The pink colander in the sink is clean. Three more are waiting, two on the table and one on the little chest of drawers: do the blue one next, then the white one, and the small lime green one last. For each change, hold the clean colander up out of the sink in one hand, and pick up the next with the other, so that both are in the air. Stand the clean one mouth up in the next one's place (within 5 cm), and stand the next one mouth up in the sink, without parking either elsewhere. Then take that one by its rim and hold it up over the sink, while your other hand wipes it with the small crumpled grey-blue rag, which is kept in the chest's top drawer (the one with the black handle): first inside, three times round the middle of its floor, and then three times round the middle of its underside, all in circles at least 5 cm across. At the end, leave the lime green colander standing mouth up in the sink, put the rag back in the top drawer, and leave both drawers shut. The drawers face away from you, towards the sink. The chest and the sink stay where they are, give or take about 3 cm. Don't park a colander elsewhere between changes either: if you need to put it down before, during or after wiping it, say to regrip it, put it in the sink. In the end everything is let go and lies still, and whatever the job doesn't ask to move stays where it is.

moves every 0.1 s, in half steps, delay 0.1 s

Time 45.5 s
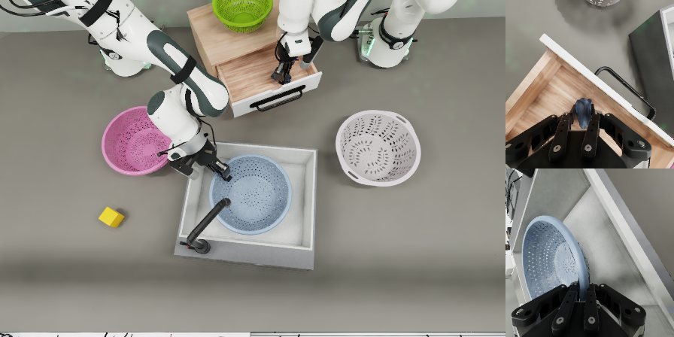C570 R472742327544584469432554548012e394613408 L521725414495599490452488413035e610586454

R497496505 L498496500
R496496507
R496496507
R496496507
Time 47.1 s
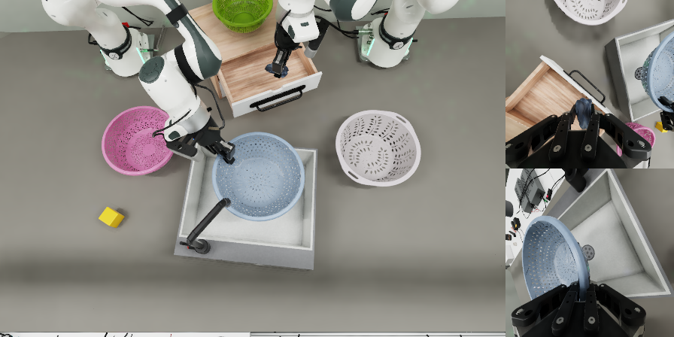C570 R477712333539589475423546544012e393598431 L514695398486598489462484409035e622584456

R500456518495478521490 L443484426509498512490
R504460511496482518490 L451488434508500512490
R503450503496480518490 L455488428508498512490
R505440495496478520490 L453486426508498512490
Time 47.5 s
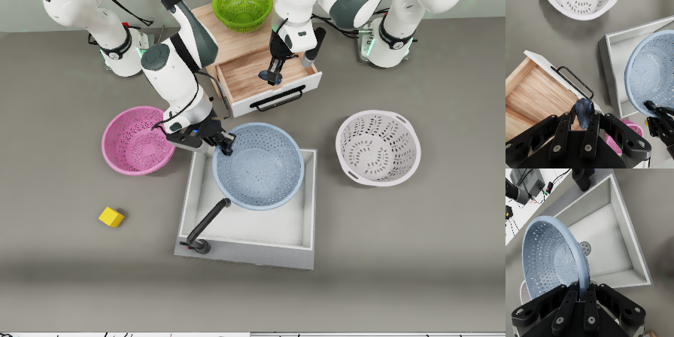C570 R476707337532592479415538537012e390595434 L509691389482598490465484408035e617585454

R507432487495476523490 L451480417507498514490
R510440482494482519490 L458484431506500512490
R511438478494482519490 L463486426506500512490
R510438476494480519490 L464484422506498512490
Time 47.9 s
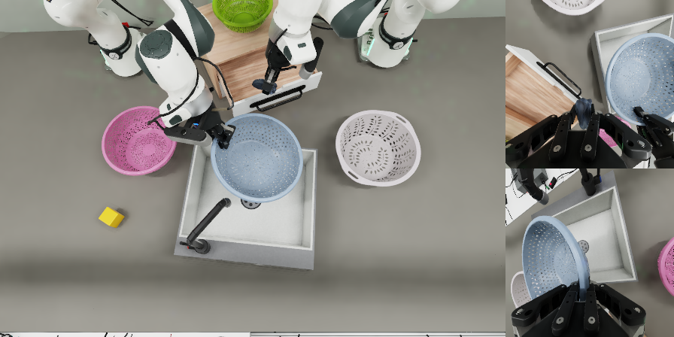C570 R474699339525595483409529529012e387593436 L505687378476597491469484406035e612586451

R508432473493476523490 L465482412505498513490
R512440474492480519490 L470486424506498512490
R514448473492480517490 L477488421505498513490
R514456474493480515490 L482488416505498513490
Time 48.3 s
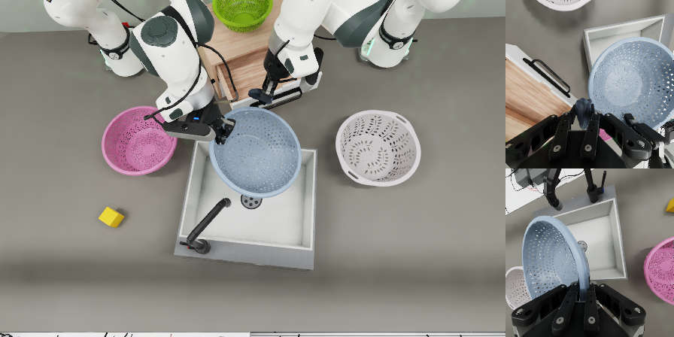C570 R473691339519597485405522523012e386593437 L502683368472596492473484405035e609587448

R512460474493480515490 L486484407505498515490
R514468473491482512490 L487488421503498513490
R516480473490484508490 L496490419503498513490
R518490473490488506490 L503492416503498513490
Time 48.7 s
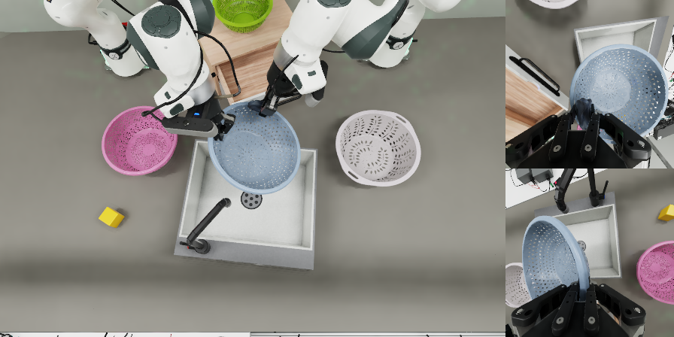C570 R472685339514598487403516518012e386593437 L502679356466594492478484404035e606589444

R518496475490488506490 L513490409505498515490
R518496475490490506490 L509494422503500513490
R518496475491490504490 L508506418503500513490
R519498478493492503490 L503516415503498513490
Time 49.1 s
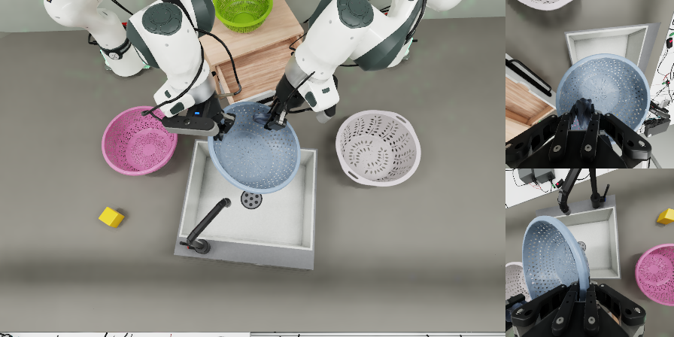C570 R472684338513598486403515516012e387593437 L505677345461592493482485403035e604590440

R517504479495494503490 L500524410501498513490
R512508482 L485546423500500510490
R509508490 L472560444500502508490
R505506495 L461566463499502506490
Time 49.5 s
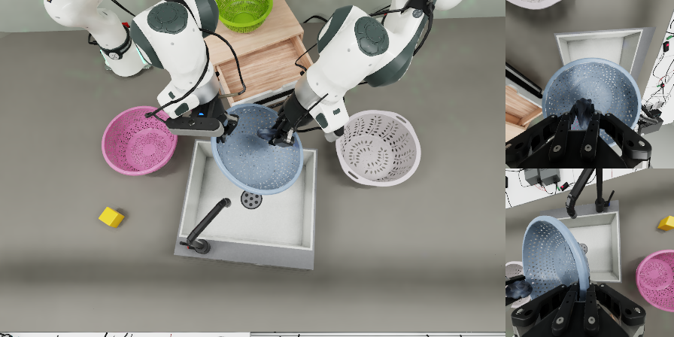C570 R474684336512598484402514513012e388594436 L507680335457590494486486402035e601592436

L460562470497502505490
R498496502 L467544474497502505490
R497494503 L470534477496502507490
R497496503 L474526478494504507490
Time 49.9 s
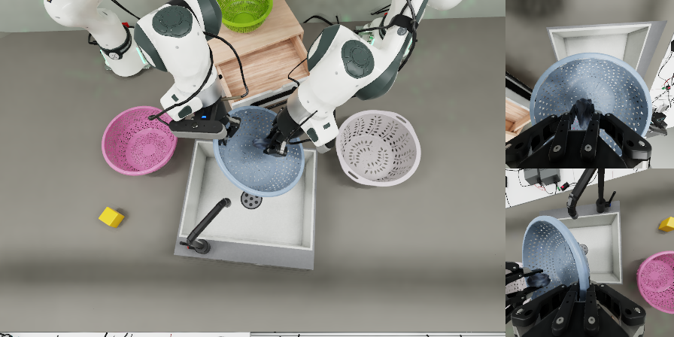C570 R475685335512598484402514512012e390595435 L504688333458590495486488402035e596595432

R495496505 L476524480494504507490
R495496505 L478524481495502505490
R495498505 L480526481495502505490
R497496505 L480526479497502505490
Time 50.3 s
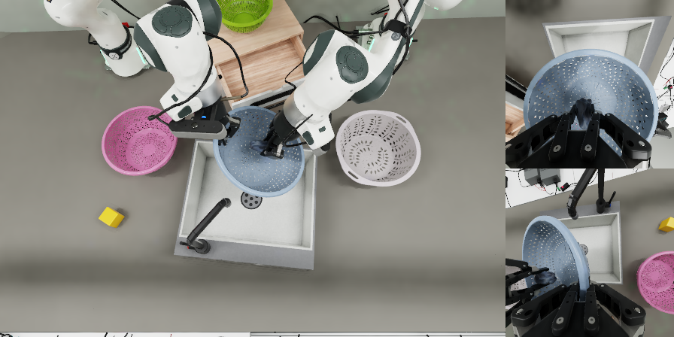C570 R475684335512598483402514512012e390595435 L502690332457590495485488402035e594597431

R497496505 L480526479496502507490
R497496505 L480524479494502507490
R497498505 L484518480494502507490
R497500505 L486514482495502505490
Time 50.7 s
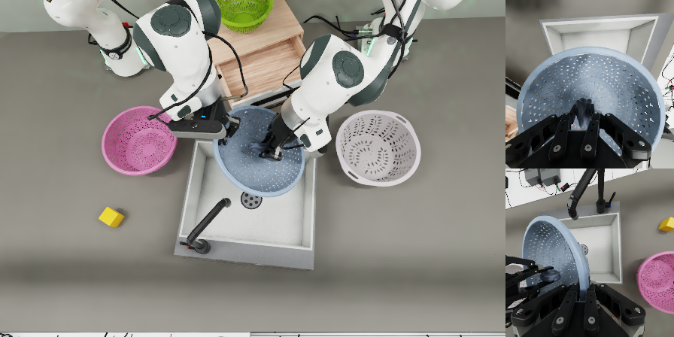C570 R475684335512598483402514512012e389595435 L501693332457590495486488402035e593598430

R497502505 L487510483495502505490
R497504505 L490508481495502505490
R497504505 L490508481495502505490
R497502503 L489508483495502505490
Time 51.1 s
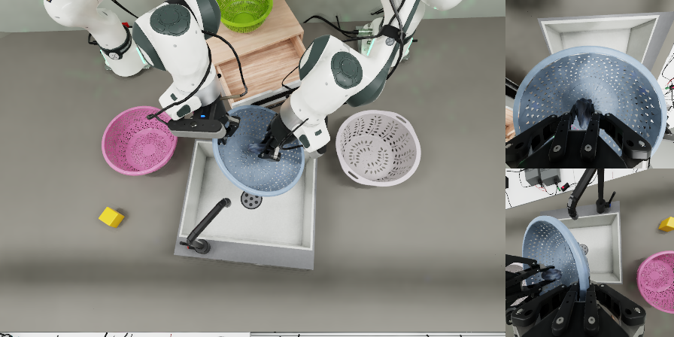C570 R474684335512598484402514512012e389594435 L500693332457590495486487402035e593598430

L491510486
L494508488
L497504493
hold
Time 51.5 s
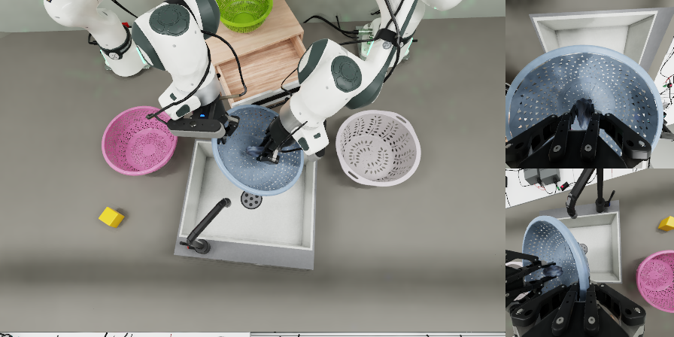C570 R474684336512598484402514512012e389594436 L499695330455589493485485402035e592599429

L502496498
L502496500
L504498501
L503498503
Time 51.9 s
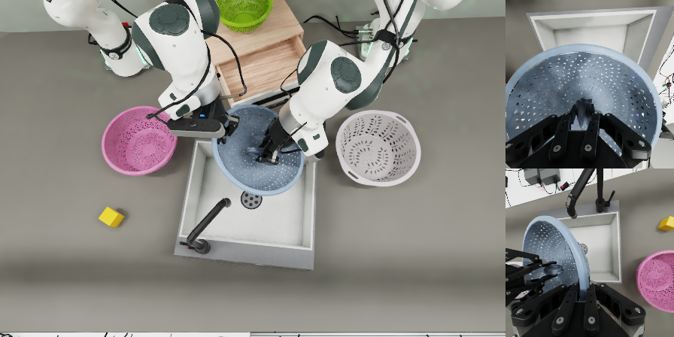C570 R474684336512598484402514512012e389594436 L499695330455589493485485402035e591599429

L503498503
L503498505
L501500504
L501500504
L501500504
L500520500502506498490
L497540493503510497490
L504558511503508497490
L509570525
L496556552
